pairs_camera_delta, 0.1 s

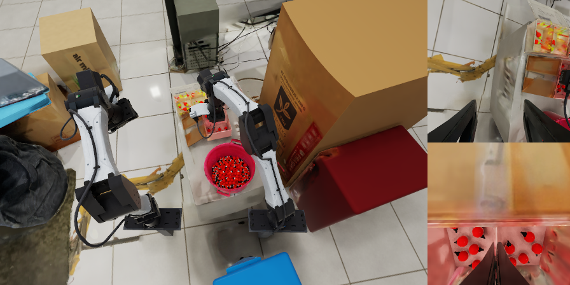R -1 -93 1014, -6 46 89, -22 -87 44, 2. L -290 -83 812, 13 4 99, 88 -47 -9, 51. Camera 914, -2 -47 -88

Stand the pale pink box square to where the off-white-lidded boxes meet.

R: position x=+1 y=+6 z=+12 rotation rx=-2.1 ry=-1.7 rz=-2.1 grip=-2 | L: position x=+0 y=+0 z=+0 grip=-1
